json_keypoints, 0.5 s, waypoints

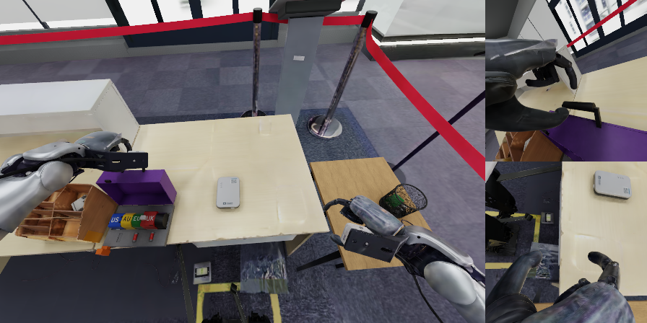R 359 -247 171, 12 58 -80, 98 4 17, 60, tips 73 75 133, 62 152 132, 38 110 68, 21 117 74, -1 120 70. L 571 337 197, 15 0 -99, -99 3 -15, 38, tips 54 -97 136, 43 -149 138, 17 -116 74, -1 -125 83, -22 -128 77. Camera 227 -33 638, 58 1 -82, -3 -100 -3
{"right": {"points": [344.7, -316.8, 268.0, 319.4, -248.5, 164.6, 397.8, -245.2, 178.3], "thumb": [72.6, 74.8, 133.4], "index": [62.5, 151.5, 132.0], "middle": [37.6, 110.3, 68.4], "ring": [20.7, 116.8, 74.2], "little": [-0.8, 120.1, 69.9]}, "left": {"points": [553.9, 337.1, 315.5, 542.7, 337.8, 192.6, 600.0, 336.3, 201.0], "thumb": [54.2, -96.8, 135.7], "index": [43.3, -149.0, 137.5], "middle": [16.9, -115.5, 74.4], "ring": [-0.7, -124.6, 83.5], "little": [-22.3, -128.0, 77.3]}}

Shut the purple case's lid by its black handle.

{"right": {"points": [344.5, -316.7, 267.8, 317.3, -248.5, 164.1, 399.6, -245.0, 178.6], "thumb": [72.6, 75.4, 133.3], "index": [62.3, 150.7, 132.0]}, "left": {"points": [555.2, 336.2, 286.3, 546.7, 336.9, 163.9, 597.2, 335.5, 171.0], "thumb": [54.1, -99.4, 134.9], "index": [43.1, -147.6, 137.2], "middle": [16.9, -115.6, 74.3]}}
